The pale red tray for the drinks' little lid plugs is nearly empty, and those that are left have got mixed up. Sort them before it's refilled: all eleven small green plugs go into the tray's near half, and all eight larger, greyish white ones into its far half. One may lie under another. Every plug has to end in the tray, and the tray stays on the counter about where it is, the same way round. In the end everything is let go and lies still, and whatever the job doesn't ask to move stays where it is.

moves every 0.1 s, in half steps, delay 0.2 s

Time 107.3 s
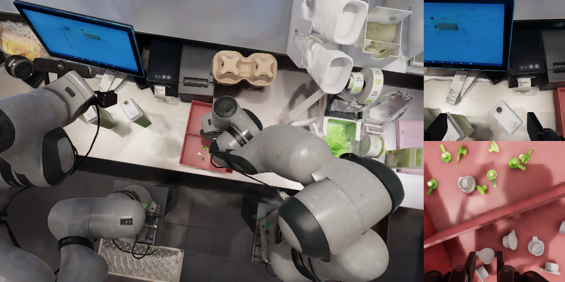C584 R514772292507600496417508555027e553616234 L418679308505588546598503483089e416630157

R497454503504538498500
R499462499504548498500
R498470496504552498500
R500476494504554498500
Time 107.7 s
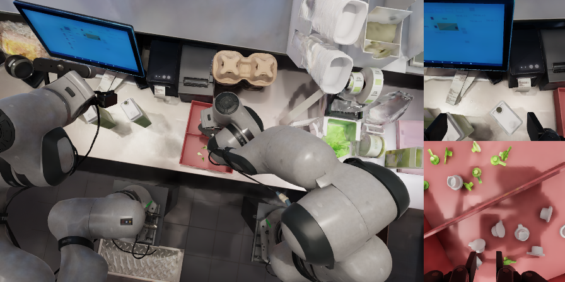C584 R513767296504600498425504566026e554614232 L418679308505588546598503483089e416630157

R498478496504556498500
R497478497506556500500
R496478499507556501500
R493478502507556501500
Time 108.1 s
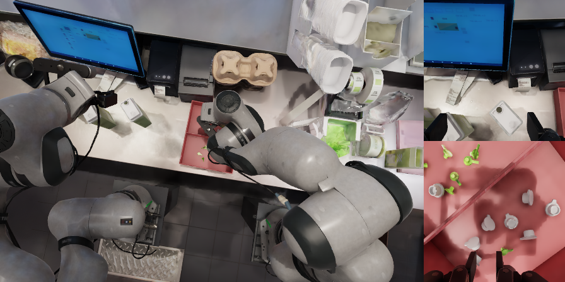C584 R512765297503600499445503583026e554614230 L418679308505588546598503483089e416630157

R493478502509558503500
R492480500509558503500
R492480500510558501500
R493480499509556503500
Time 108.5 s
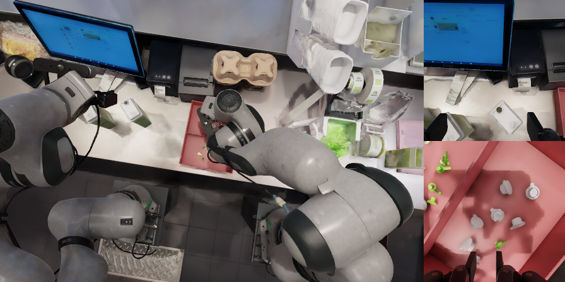C584 R512764299502600501466500594026e553613230 L418679308505588546598503483089e416630157

R493480499509556503500
R493480499509556503500
R493482499510556501500
R493482499510556501500
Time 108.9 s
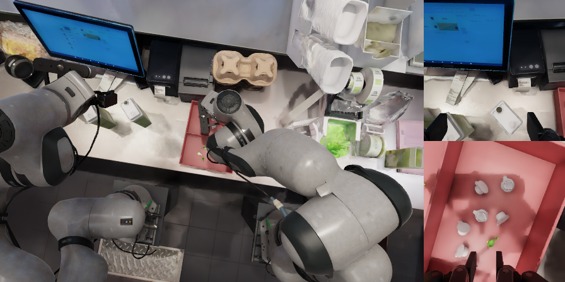C584 R511763301501600505495495600026e552613229 L418679308505588546598503483089e416630157

R496484496507540501500
R498486493506524500500
R503486491504512498500
R504488490503508497500
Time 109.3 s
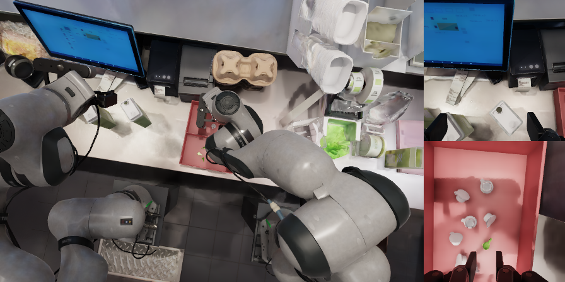C584 R509762302500600507516493598026e551613228 L418679308505588546598503483089e416630157

R502488489503506497500
R502488489503504497500
R502490489
R504492490
